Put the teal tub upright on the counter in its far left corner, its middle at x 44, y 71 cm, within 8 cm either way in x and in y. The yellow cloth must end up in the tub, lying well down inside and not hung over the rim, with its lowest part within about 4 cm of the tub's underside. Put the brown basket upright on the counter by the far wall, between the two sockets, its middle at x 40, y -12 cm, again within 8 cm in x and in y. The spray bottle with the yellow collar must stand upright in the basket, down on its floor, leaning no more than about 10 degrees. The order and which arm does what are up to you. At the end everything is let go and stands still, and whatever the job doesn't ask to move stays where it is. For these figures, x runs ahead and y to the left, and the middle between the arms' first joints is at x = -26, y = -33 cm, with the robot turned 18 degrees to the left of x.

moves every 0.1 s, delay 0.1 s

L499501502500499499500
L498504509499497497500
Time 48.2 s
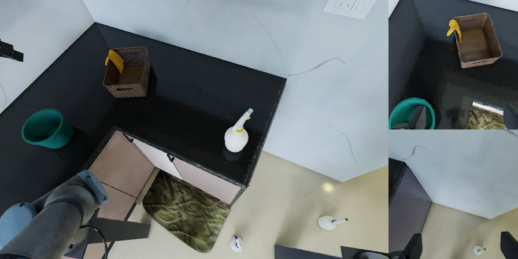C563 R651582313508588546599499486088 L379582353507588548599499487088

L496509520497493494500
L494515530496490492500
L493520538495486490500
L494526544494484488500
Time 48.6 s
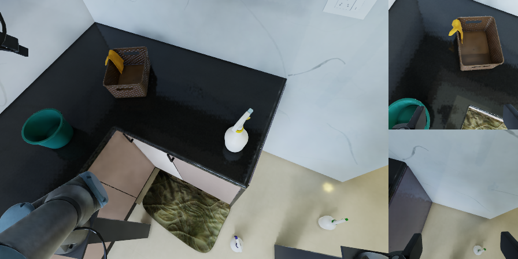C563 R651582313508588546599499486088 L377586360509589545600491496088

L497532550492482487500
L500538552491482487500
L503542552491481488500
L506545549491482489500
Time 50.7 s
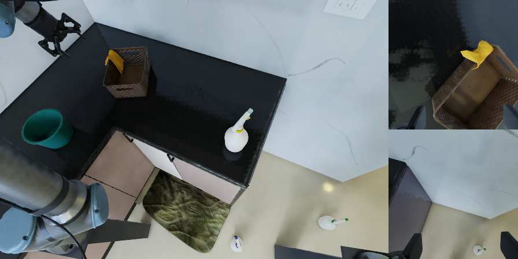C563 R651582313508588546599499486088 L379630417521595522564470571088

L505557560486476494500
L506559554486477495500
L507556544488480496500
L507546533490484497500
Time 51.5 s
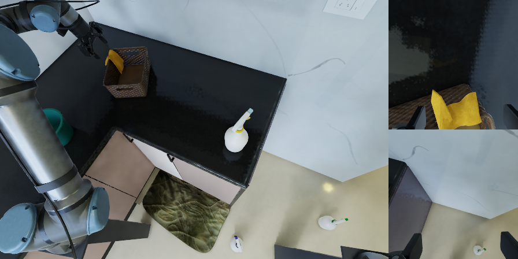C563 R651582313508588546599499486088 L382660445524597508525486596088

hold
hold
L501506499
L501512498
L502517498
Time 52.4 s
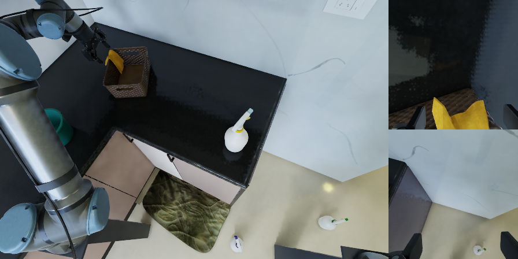C563 R651582313508588546599499486088 L383667444524597508525486596088

L502515498
L502515500
L502515500
L501511500
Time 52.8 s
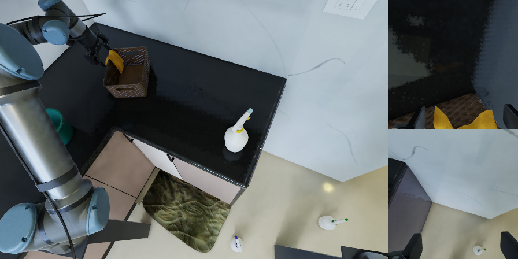C563 R651582313508588546599499486088 L384673443524597508525486596088

L501506499
L500502500500500500460
L500502500500500500460
L500501500500500500460
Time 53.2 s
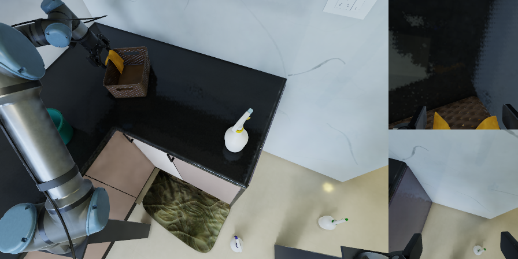C563 R651582313508588546599499486088 L384675443524597508525486596077

L500500500500500500460
L500501499500500500460
L500501499500500500460
L500495500500500500460
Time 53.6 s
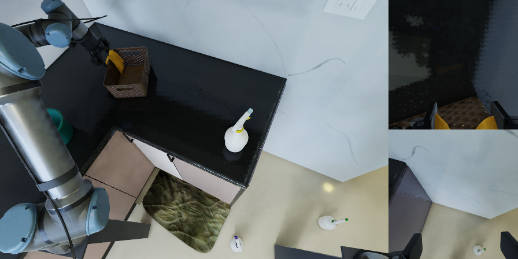C563 R651582313508588546599499486088 L384675444524597508525486596064

L500488500
L500482500
L500479501
L500480501
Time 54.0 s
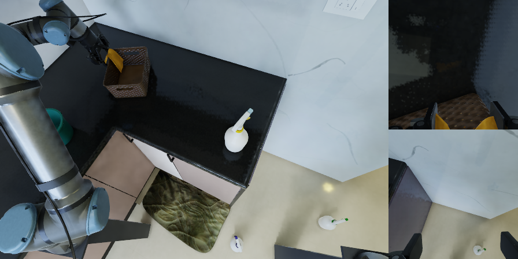C563 R651582313508588546599499486088 L384672443524597507525487596064

L500486501
L499486501
L499484501
L499480501
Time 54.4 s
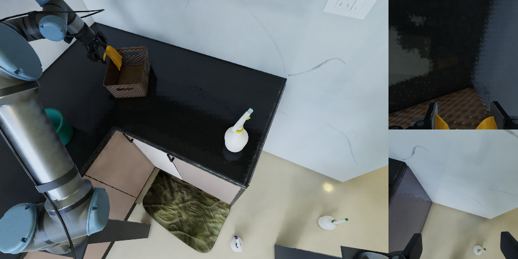C563 R651582313508588546599499486088 L384668443524597507525487596064

L500480501
L500480501
L499479501
L499483501
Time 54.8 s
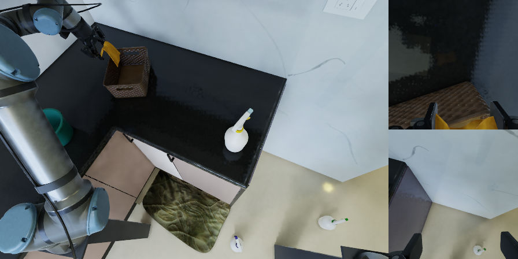C563 R651582313508588546599499486088 L384662443524597507525487596064

L499484501
L500483501
L500480501
L499480501
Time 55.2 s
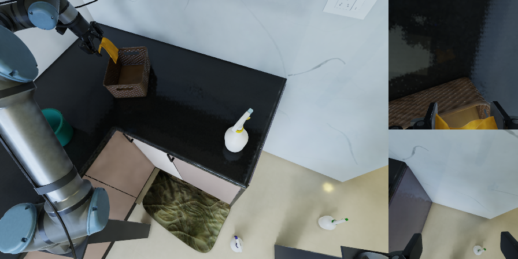C563 R651582313508588546599499486088 L384657443524597507525487596064

L499480501
L500480501
L500484501
L500490500
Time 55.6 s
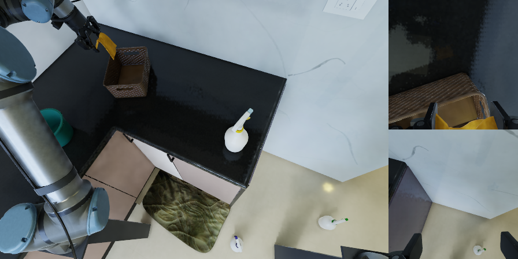C563 R651582313508588546599499486088 L384651443524597507525487596064

L500495500
L499496500
L499497500
L500497500
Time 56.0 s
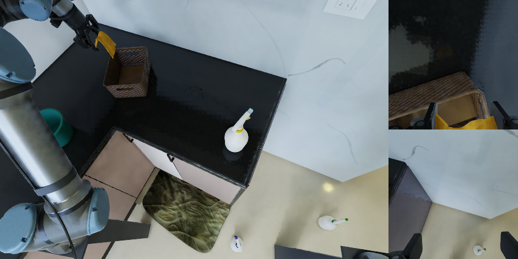C563 R651582313508588546599499486088 L384649443524597508525486596063

L500498501
hold
hold
hold
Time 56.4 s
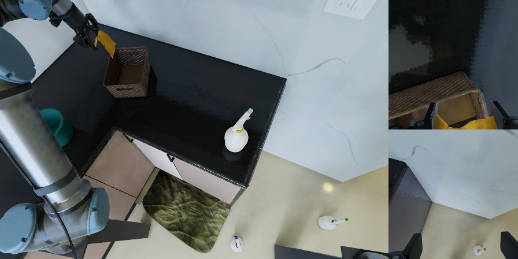C563 R651582313508588546599499486088 L384649443524597508525486596063

L496500496499499501490
L485498485498496504490
L470496467497492508490
L455493450496488513490
L446491433494485516490
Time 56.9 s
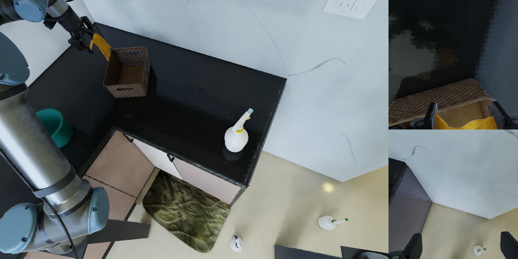C563 R651582313508588546599499486088 L377648436517598506520490598063

L440490419493482519490
L438490407494480521490
L439490398494479523490
L443491393495479523490
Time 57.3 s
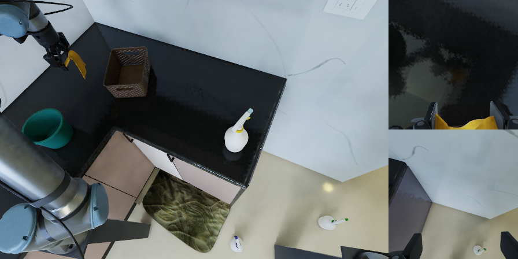C563 R651582313508588546599499486088 L356645406492600499498501600063

L450493393495479522490
L459495397496480521490
L468496407496482520490
L476497421497486517490
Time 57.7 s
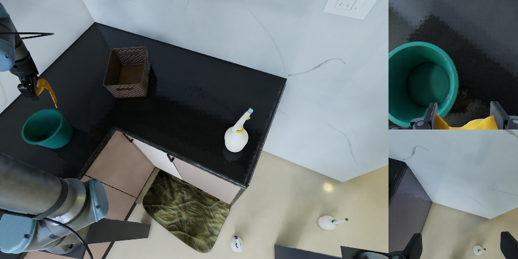C563 R651582313508588546599499486088 L339642367466593487472503596063

L483499439498489513490
L490500462499493508490
L496500484500497503490
L499500496
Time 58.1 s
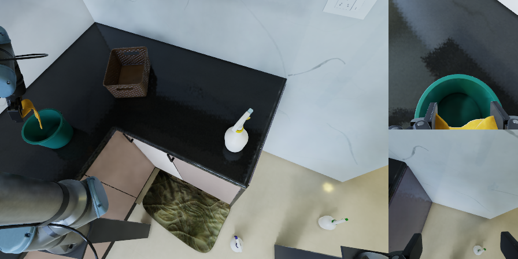C563 R651582313508588546599499486088 L333642347454587480459500591063

hold
hold
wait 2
L498509501499500501490
L496530503499500502490
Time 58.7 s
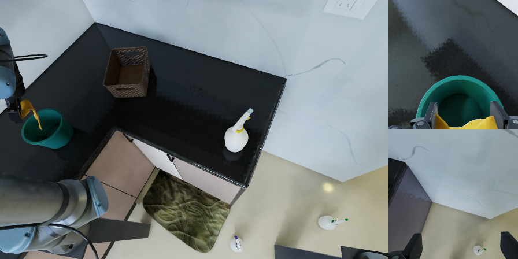C563 R651582313508588546599499486088 L333642346454587480460500591063

L494555503498500504490
L496570500498500504490
L498566495497500504490
L500546494498500503490
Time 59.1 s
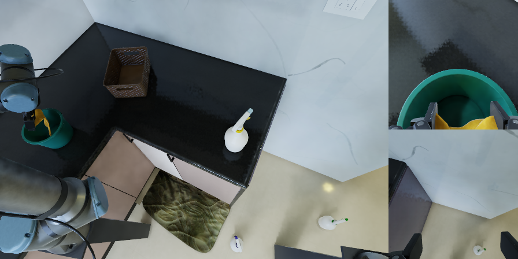C563 R651582313508588546599499486088 L331660347451584478459500591063

L501521496
L501506499
hold
hold
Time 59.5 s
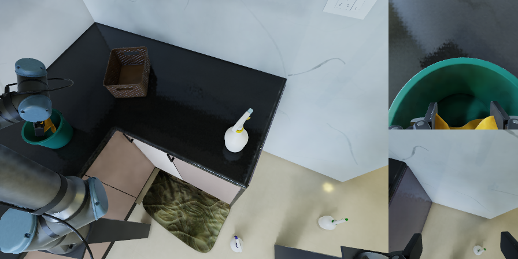C563 R651582313508588546599499486088 L331669346449583477459500591063

hold
L500501500500500500515
L500501500500500500515
L500500500500500500515
L500500500500500500509
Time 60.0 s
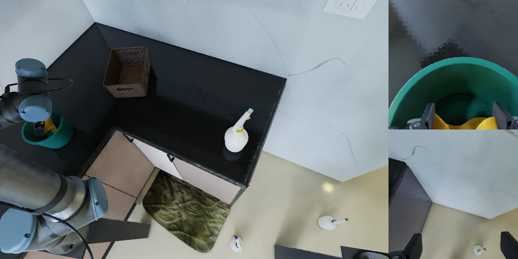C563 R651582313508588546599499486088 L331669346449583477459500591074

hold
hold
hold
hold
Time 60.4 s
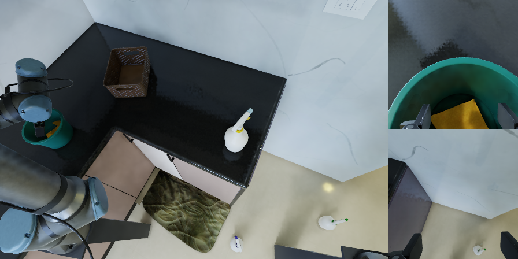C563 R651582313508588546599499486088 L331669345449583477459500591078

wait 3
L500494500
L500488500
L500487500
L502487500500500500464
L504486499500500500464
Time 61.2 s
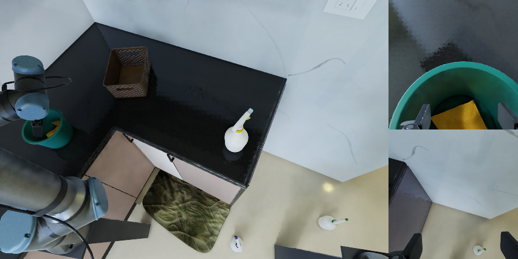C563 R651582313508588546599499486088 L331666345449583477459500591078

L506483499500500500466
L506484498500500500483
L506484498
L503489499
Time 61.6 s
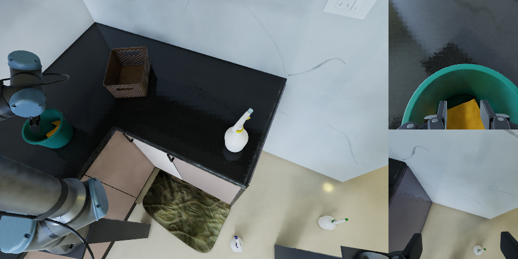C563 R651582313508588546599499486088 L333661345449583477459501591042

L501494500
hold
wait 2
L505498491503500500500
L517498470508500499500
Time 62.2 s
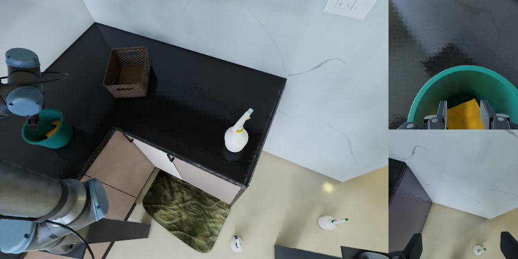C563 R651582313508588546599499486088 L334658344449583477459500591042

L528501452513500499500
L526503455512500499500
L514503476507500499500
L504501494
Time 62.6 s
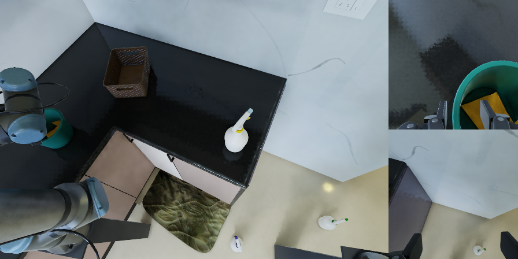C563 R651582313508588546599499486088 L342659331450585488459489591042

hold
hold
hold
L499507501
L499512501
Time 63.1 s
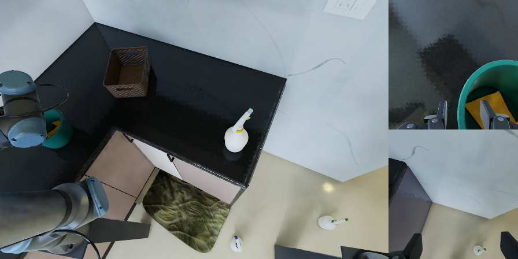C563 R651582313508588546599499486088 L343659330450586489459488591042

L499516501
L499515501
L499514501
L499512501
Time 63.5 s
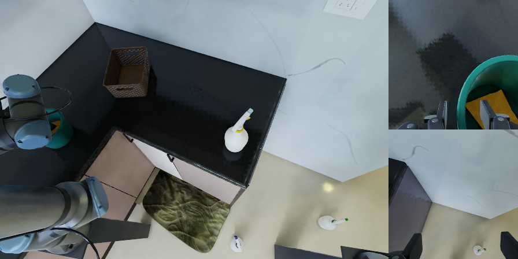C563 R651582313508588546599499486088 L342664330450586489459488591042

L499511500
L499510500
L500507500
L500506500500500500460
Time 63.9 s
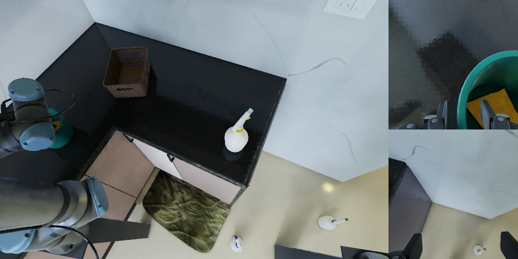C563 R651582313508588546599499486088 L342667331450586489459488591042

L500506499500500500460
L500505499500500500460
L500503499500500500476
L500501499500500500486
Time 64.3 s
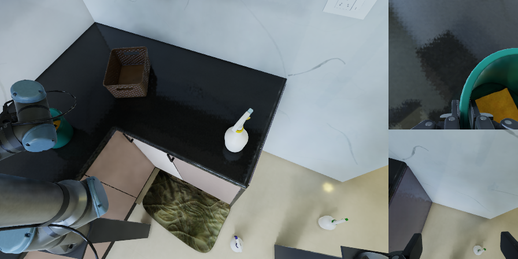C563 R651582313508588546599499486088 L342669331450586489459488591014

L500501499500500500486
L500501499499500500486
hold
hold
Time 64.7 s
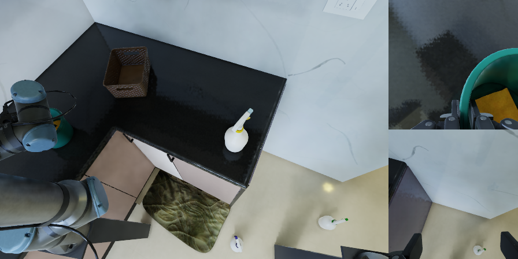C563 R651582313508588546599499486088 L342669331450586489460488591014

L501495499
L501489499
L501484500
L500485501
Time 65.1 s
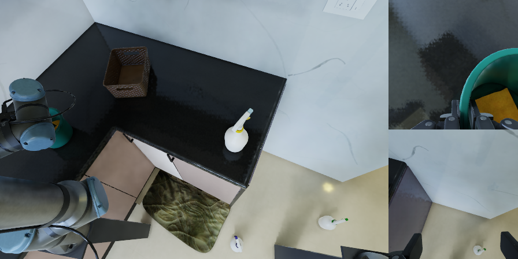C563 R651582313508588546599499486088 L342667331450586489459489591014

L500491500
L499496500
hold
hold
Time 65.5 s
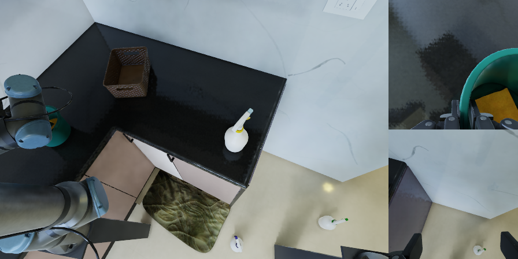C563 R651582313508588546599499486088 L342664331450586489460488591014

hold
L499499503
L497496511501502500490
L493492524500504499490
L490488538500507499490
L487486551500508499490
L485484562500510499490
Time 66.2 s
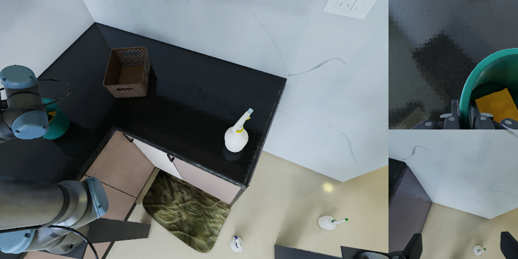C563 R651582313508588546599499486088 L339660340450586492464488593014

L483483572500511498490
L483483580500513498490
L483485588500515498490
L484486595500516498490
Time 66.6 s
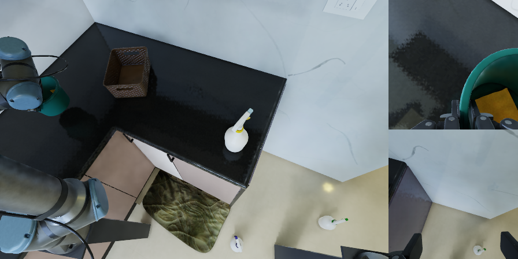C563 R651582313508588546599499486088 L332654367451587500478488597014

L486489599499517498490
L488493602500517499490
L491497603500518499490
L494501603500518500490
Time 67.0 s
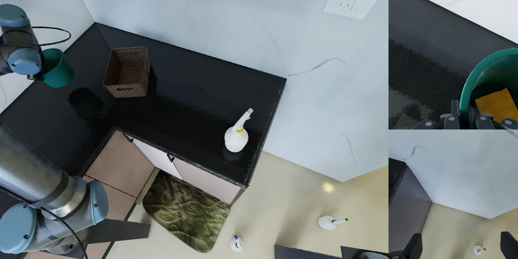C563 R651582313508588546599499486088 L327650404454588510499488599014

L497504601500518500490
L500509597500518500490
L503512593500518500490
L507515587500518501490
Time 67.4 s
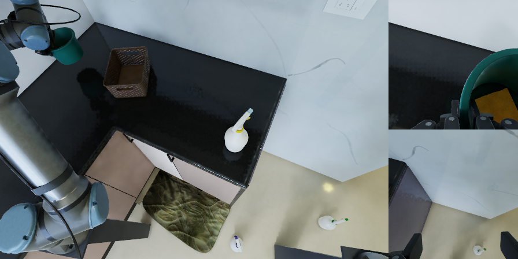C563 R651582313508588546599499486088 L325651440457588521522488597014

L510517580500517501490
L512519572500516501490
L513520564501515501490
L514520556501514501490
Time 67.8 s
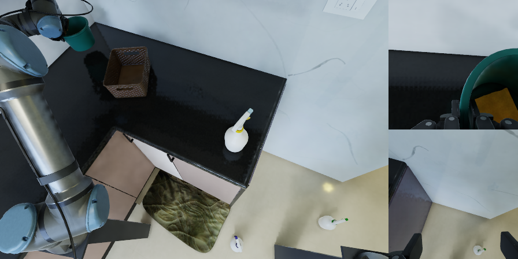C563 R651582313508588546599499486088 L328656469461587530542488590014

L513519548501512501490
L513517539500510501490
L511516530500508501490
L509512521500506501490
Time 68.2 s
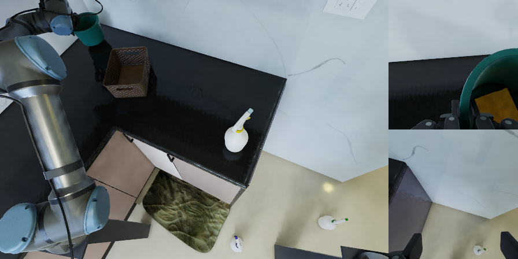C563 R651582313508588546599499486088 L333662486465586536555487583014

L506508513500504501490
L504505505
L502503502
L501502500
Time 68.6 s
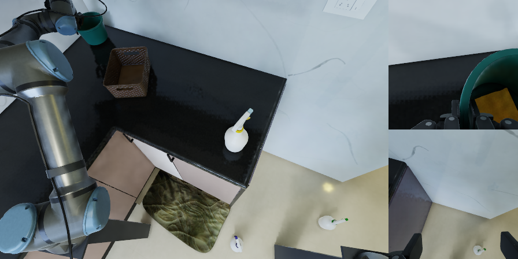C563 R651582313508588546599499486088 L334664491465586538558488580014

L501502500
L501502500
L501502500
L501502500
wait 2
L500506500
L500511500
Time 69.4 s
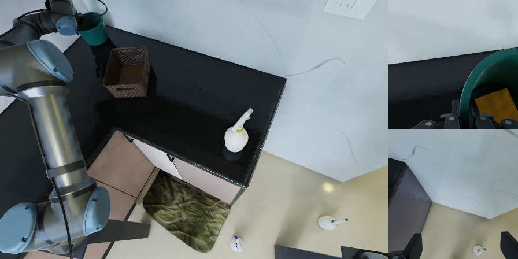C563 R651582313508588546599499486088 L334665491466586538559488580014

L500511500
L500508500
L500506500
L500505500500500500528
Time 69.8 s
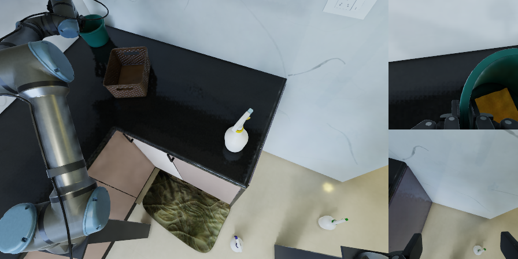C563 R651582313508588546599499486088 L334668491466586538559488580014

L500503500500500500528
L500503499500500500528
L500502499500500500516
L500494500
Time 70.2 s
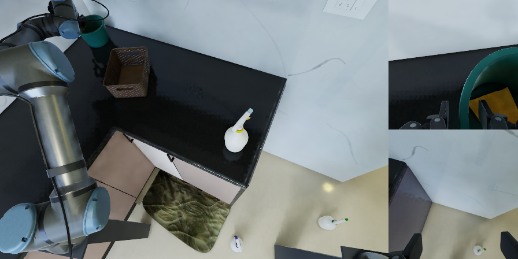C563 R651582313508588546599499486088 L334669491466586538559488580038

L500486501
L500481500
L500479500
L500478500
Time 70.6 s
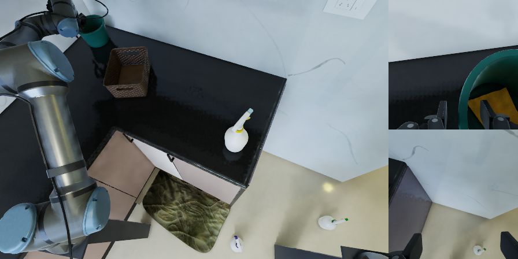C563 R651582313508588546599499486088 L335666491466586538559488580042

L500479501
L500481501
L500488501
L500493500
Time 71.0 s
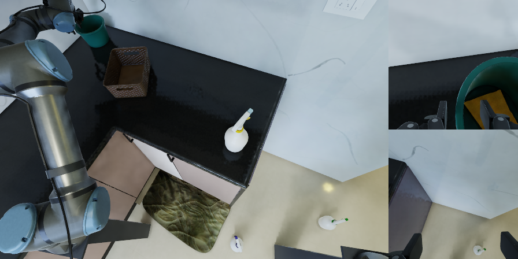C563 R651582313508588546599499486088 L335661491466586538559488580042

L500496500
L500496500
L500496500
L500496500
L500497500
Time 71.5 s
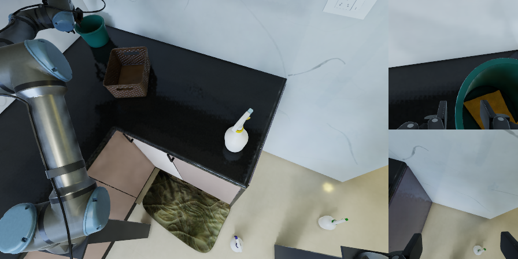C563 R651582313508588546599499486088 L335660491466586538559488580042

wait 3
L502499499499501499500
L509499494498504499500
L519497486497509499500
L530496476496515499500
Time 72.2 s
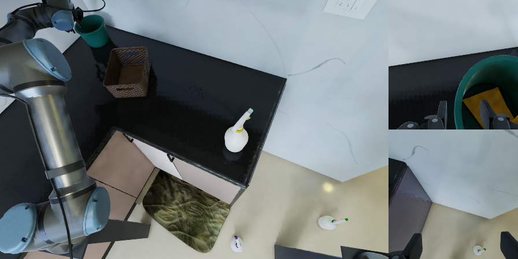C563 R651582313508588546599499486088 L337659489467587538561489579042

L539495468494519499500
L546495459494522499500
L551496451494524499500
L555497442494527498500
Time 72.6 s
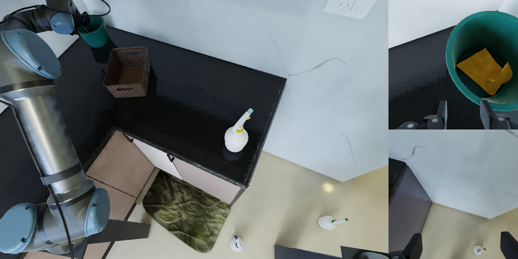C563 R651582313508588546599499486088 L351658477478590538578493562042

L557498436494528498500
L556499431495527498500
L554502429497526498500
L550503430497524498500
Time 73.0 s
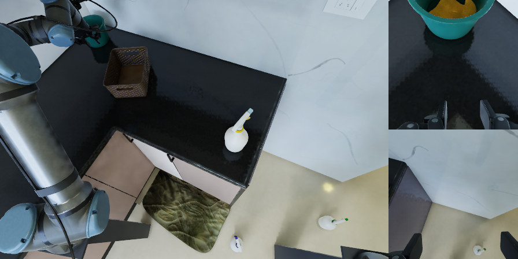C563 R651582313508588546599499486088 L371657453493593537594494533042

L545504435498522498500
L537504445498518498500
L528504457500514498500
L517502473500508499500
